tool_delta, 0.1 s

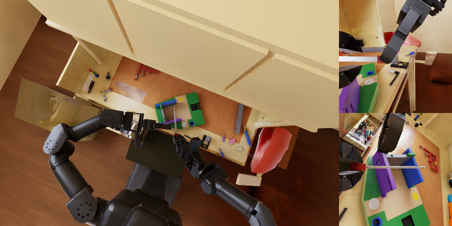R 46 983 -27, -41 69 60, 90 41 14, 14. L 0 958 30, 89 44 -11, -43 90 12, 24. Camera 1126, 0 99 12, 100 0 0

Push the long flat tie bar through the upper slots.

R500500500500500500486 L500500496500500500501
